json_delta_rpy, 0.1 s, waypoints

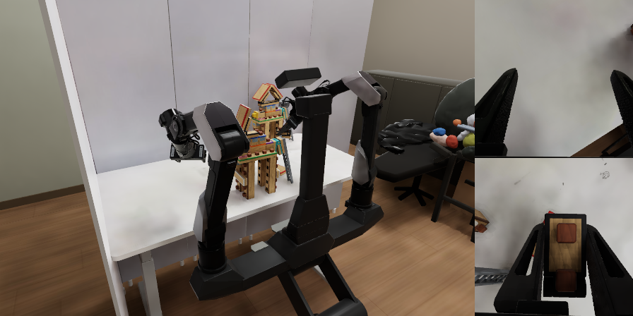R 333 -171 191, 51 48 -72, 68 -73 0, 31. L 243 287 189, 60 -36 -71, -52 -86 0, 82. Camera -638 602 613, 79 -45 -41, -49 -87 0

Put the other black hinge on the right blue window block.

{"right": {"position": {"x": -20.2, "y": 35.7, "z": 26.2}, "rotation": {"roll": 0.7, "pitch": -0.8, "yaw": 8.1}, "grip": 0.00}, "left": {"position": {"x": -0.3, "y": 0.5, "z": -0.4}, "rotation": {"roll": 0.1, "pitch": 0.0, "yaw": 0.1}, "grip": 0.85}}
